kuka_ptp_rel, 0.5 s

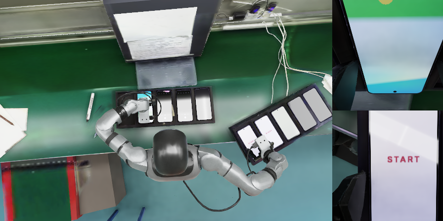R joints 62 -62 -29 20 41 -16 60, 27 -406 65, 43 21 -88, 45 -90 0, 79. L joints -79 62 -85 -10 36 -26 -60, 276 117 37, 23 0 -97, 1 100 1, 76. Camera 40 26 1257, 15 -1 -99, -7 -100 0

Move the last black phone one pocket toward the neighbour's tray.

R: GRIP(79.8)
L: PTP_REL {A1 0.87, A2 -0.72, A3 -0.37, A4 0.53, A5 1.13, A6 0.60, A7 0.68}
L: GRIP(62.1)
